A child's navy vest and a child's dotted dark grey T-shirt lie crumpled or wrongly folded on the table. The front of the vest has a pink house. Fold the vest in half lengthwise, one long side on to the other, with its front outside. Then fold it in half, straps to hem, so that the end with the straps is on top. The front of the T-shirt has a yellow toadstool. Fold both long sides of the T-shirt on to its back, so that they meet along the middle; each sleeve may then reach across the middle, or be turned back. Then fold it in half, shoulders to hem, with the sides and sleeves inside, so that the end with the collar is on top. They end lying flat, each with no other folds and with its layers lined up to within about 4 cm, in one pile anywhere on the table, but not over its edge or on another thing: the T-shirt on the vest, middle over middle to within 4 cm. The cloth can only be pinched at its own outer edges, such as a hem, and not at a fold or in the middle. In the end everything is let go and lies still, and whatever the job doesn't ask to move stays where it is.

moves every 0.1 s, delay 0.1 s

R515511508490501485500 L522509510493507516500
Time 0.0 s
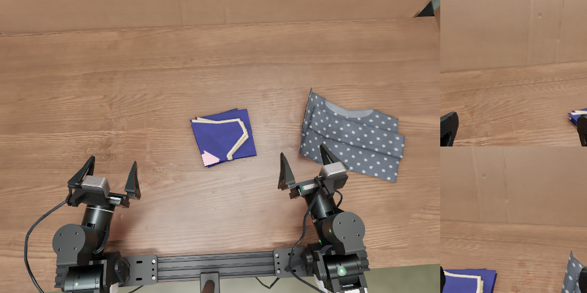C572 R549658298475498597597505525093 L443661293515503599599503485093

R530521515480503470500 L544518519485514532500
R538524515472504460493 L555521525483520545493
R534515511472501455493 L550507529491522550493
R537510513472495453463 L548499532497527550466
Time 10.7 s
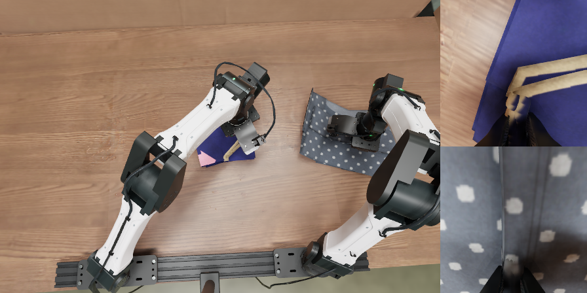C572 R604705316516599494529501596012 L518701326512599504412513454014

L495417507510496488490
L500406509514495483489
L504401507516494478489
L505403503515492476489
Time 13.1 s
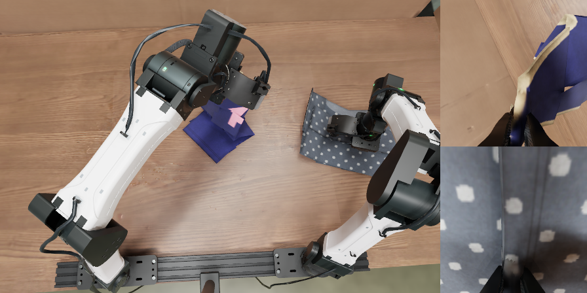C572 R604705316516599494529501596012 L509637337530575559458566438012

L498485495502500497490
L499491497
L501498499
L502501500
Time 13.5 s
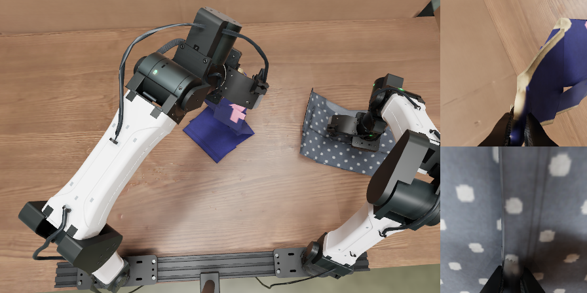C572 R604705316516599494529501596012 L508632335532572561460569440012

L501502500
L501501501
hold
hold
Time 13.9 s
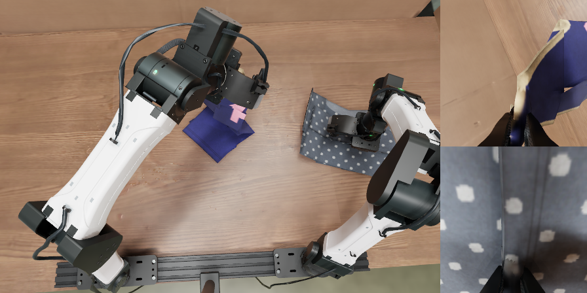C572 R604705316516599494529501596012 L508632335532572561460569439012

hold
hold
hold
L501502501
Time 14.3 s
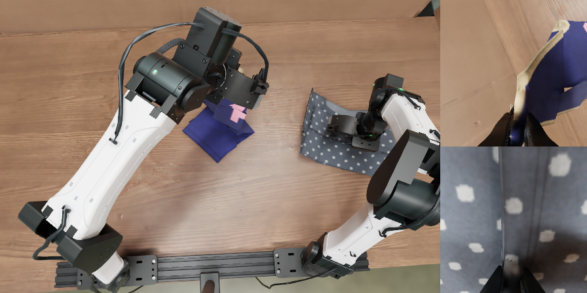C572 R604705316516599494529501596012 L508632335532572561460569439012

L501503501
L501504501
L501504501
L500504501
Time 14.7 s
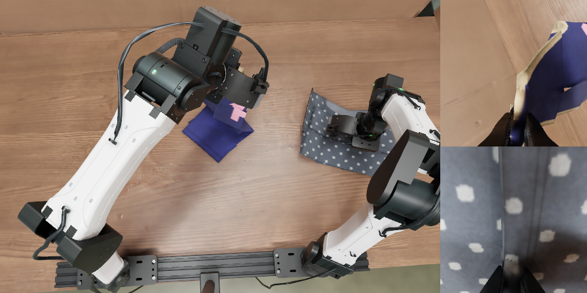C572 R604705316516599494529501596012 L508631335533572561460569440012

L500503501
L500502501
L500502500
hold
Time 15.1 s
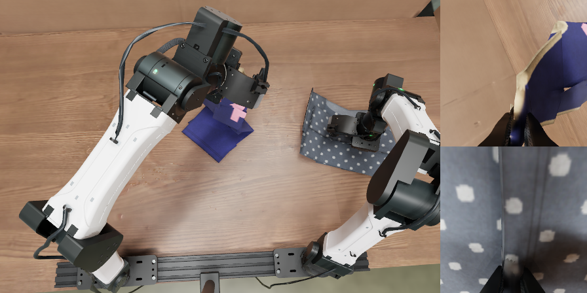C572 R604705316516599494529501596012 L508632335532573561460569439012

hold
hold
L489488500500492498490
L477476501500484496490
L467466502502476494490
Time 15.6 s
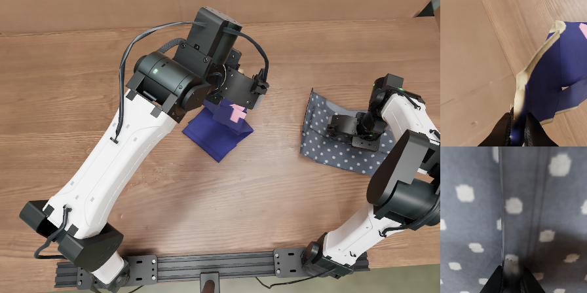C572 R604705316516599494529501596012 L507632334531574560462567437012

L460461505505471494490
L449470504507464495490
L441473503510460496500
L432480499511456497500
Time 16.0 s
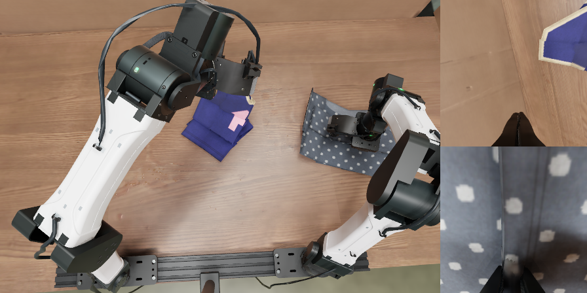C572 R604705316516599494529501596012 L498624335518571568482570431000

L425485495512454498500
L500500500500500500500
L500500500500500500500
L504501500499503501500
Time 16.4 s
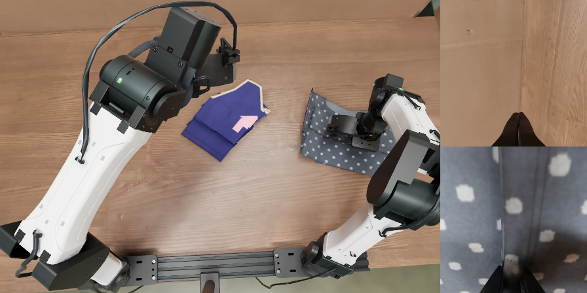C572 R604705316516599494529501596012 L486622335499567574502574433000

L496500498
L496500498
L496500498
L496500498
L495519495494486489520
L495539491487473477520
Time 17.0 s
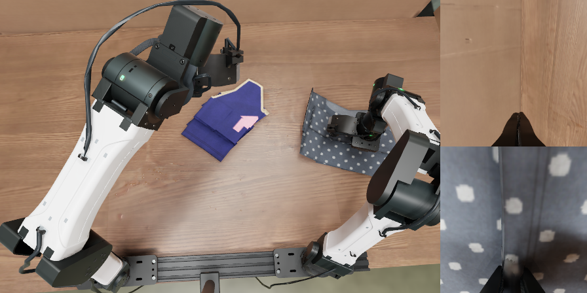C572 R604705316516599494529501596012 L487622335501568573502573432003

L495555487482462468514
L498557486481456463500
L499557486481452462509
L498558487481448463509
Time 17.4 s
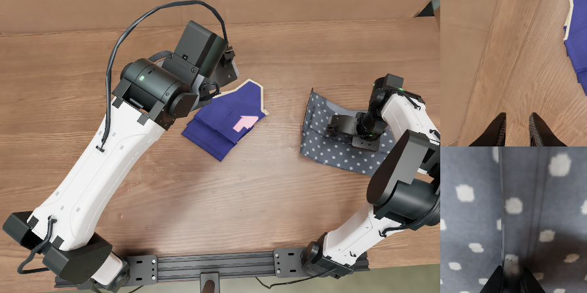C572 R604705316516599494529501596012 L486638331497579561544556429022

L499561487480446466512
L500564487479444468508
L500565486479443472500
L499564486480441475500
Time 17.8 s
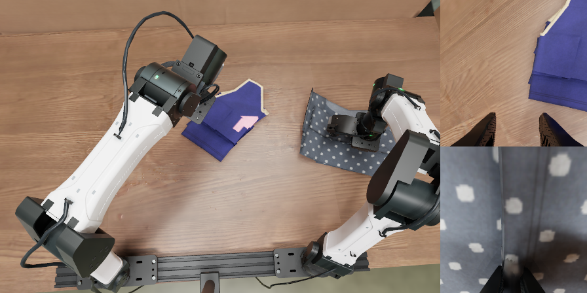C572 R604705316516599494529501596012 L486656327497590543588523458035

L499562486481440478500
L499561486481439480500
L499560487481437484500
L500560487481437487500
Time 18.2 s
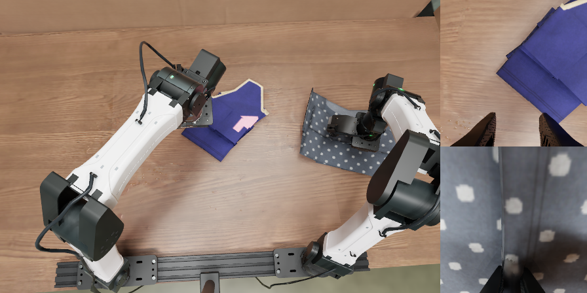C572 R604705316516599494529501596012 L485674323496597523599501513035

L499560486481436490500
L499559485481436491500
L499541489487454494500
L499523492492472496500
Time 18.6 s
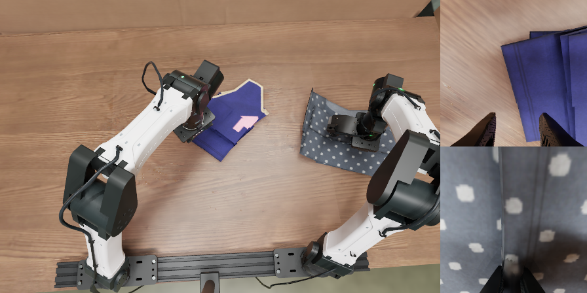C572 R604705316516599494529501596012 L485692319497600503573500568035

L500509496497486498500
L499506497498493499500
L498506497498496500500
L498506497
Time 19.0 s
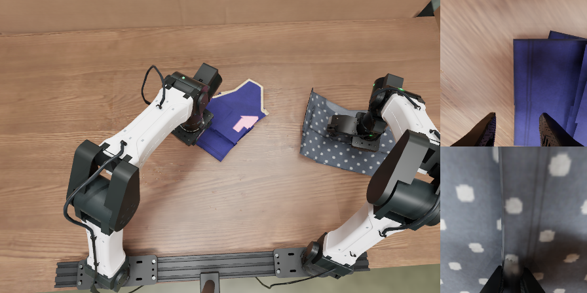C572 R604705316516599494529501596012 L485694318499600500560501580035

L498506498
L498505499
L499504499
L499503499
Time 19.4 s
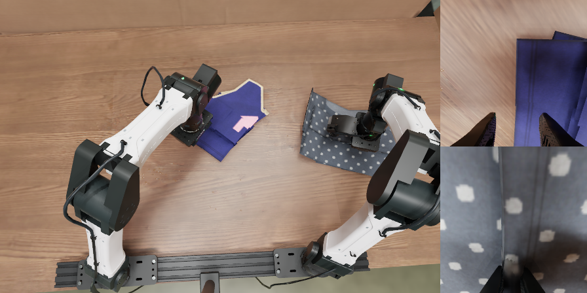C572 R604705316516599494529501596012 L485695318499600499559502581035

hold
hold
hold
hold
L500515504500501500487
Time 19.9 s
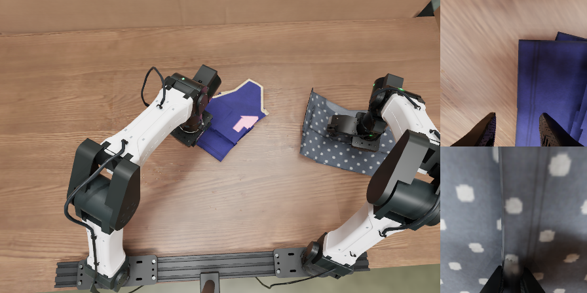C572 R604705316516599494529501596012 L485696318499600498559502581035

L500529507500501499487
L498532504498502500494
L497526499498502501500
L500513499
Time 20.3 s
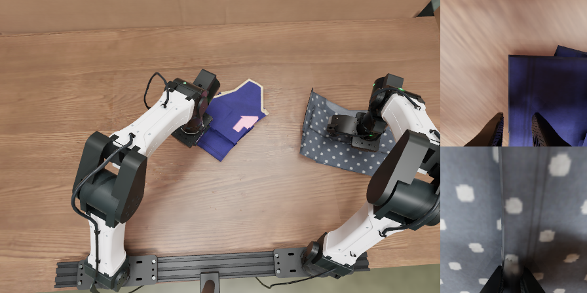C572 R604705316516599494529501596012 L485704320499600498558502581023

L501506500
L500504498
L500503497
L499503496
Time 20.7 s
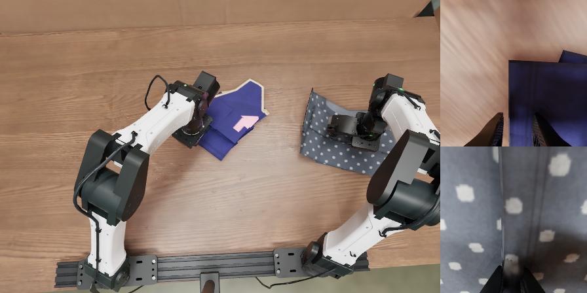C572 R604705316516599494529501596012 L485706320500600499559501581023

L499503496
L500503497
L500502497
L500502497
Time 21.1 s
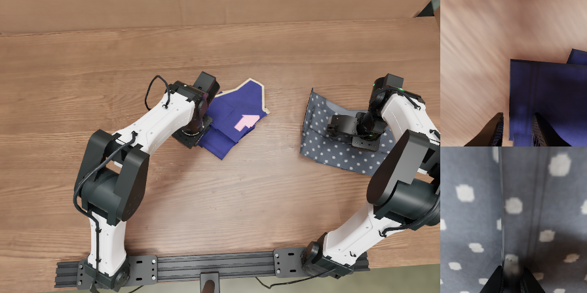C572 R604705316516599494529501596012 L485706320500600499559501581023

L500502497
L499502498
L499502498
L499502498
L499502498
L499502498
L500502498
L500502498
L500502498499500500477
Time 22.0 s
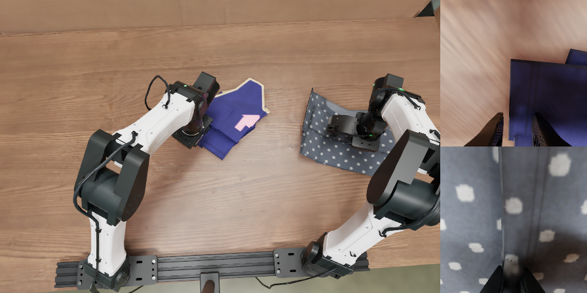C572 R604705316516599494529501596012 L485706320500600499560501580023

L499502498499500500477
L499502498499500501489
L500501499499500501489
L500501499499500500489
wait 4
L485499491500504500490
L470496481500508500490
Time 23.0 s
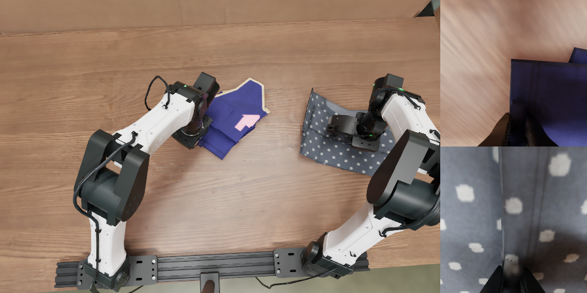C572 R604705316516599494529501596012 L484707320500600499560501580012

L457494472499511501490
L453491472500513501490
L453490477501516500490
L453489481502518499490
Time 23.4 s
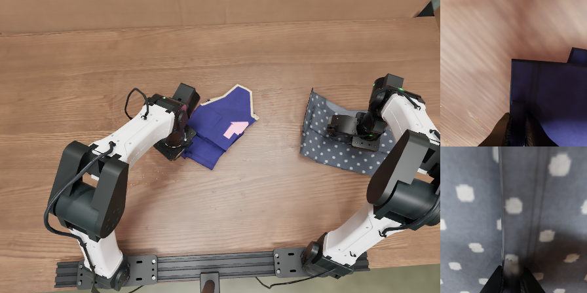C572 R604705316516599494529501596012 L471706310498600496567504574012

L451489489503519498490
L450488494504521498490
R488499504 L450488498504522498490
R477497508500502500490 L450488500504523499490
